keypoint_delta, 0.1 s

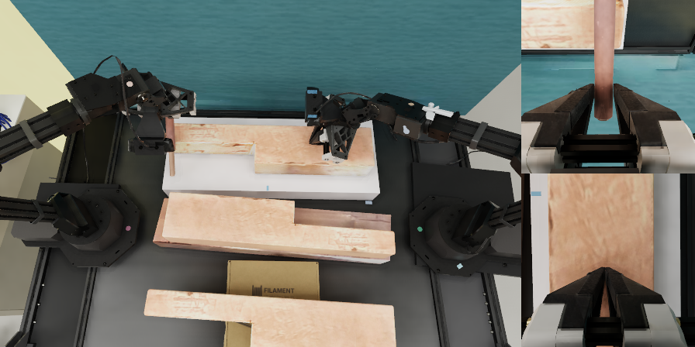R 126 760 373, -50 87 4, 4 -2 100, 0. L -216 701 420, -3 96 29, -100 -3 -1, 18. Camera 915, 0 94 35, 100 0 0

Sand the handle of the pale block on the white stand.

R498513499507505496507505496 L541496493523499507487497506
